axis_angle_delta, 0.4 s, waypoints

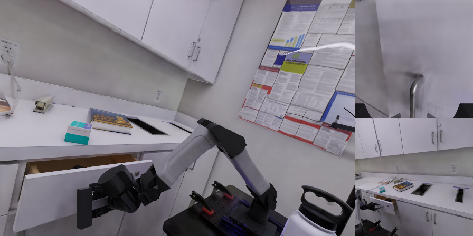R 409 346 -127, 88 -3 -48, 48 1 88, 40. Camera -37 708 259, 59 -80 -12, -74 -59 31

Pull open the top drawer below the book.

position: 0.3 0.7 -0.3; rotation: 0.45 0.73 0.52 1.2; gripper: 4.1
